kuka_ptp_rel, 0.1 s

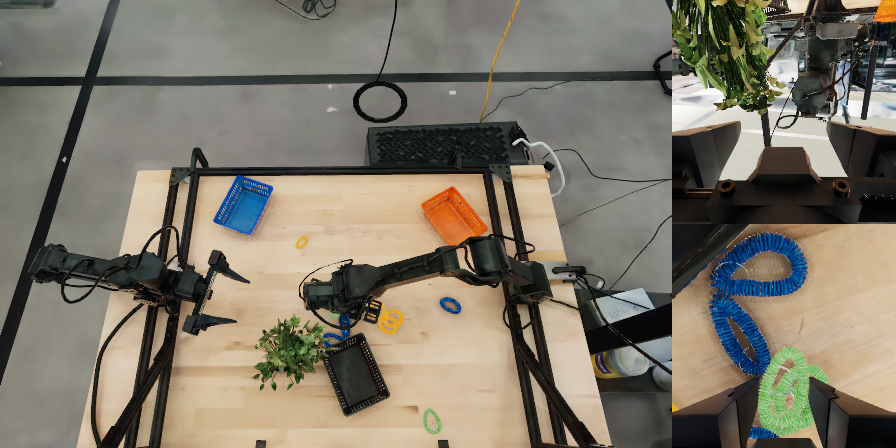R joints 6 131 99 -48 3 114, -35 12 17, 5 15 -99, 30 94 16, 35. L joints -9 1 1 -1 3 3, -58 227 191, -25 -97 -2, 97 -25 4, 80. Camera -269 15 1066, 41 0 -91, -1 -100 -1

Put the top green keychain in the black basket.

R: PTP_REL {A1 -0.02, A2 0.02, A3 0.10, A4 -0.18, A5 0.00, A6 -0.02}
R: GRIP(0.0)
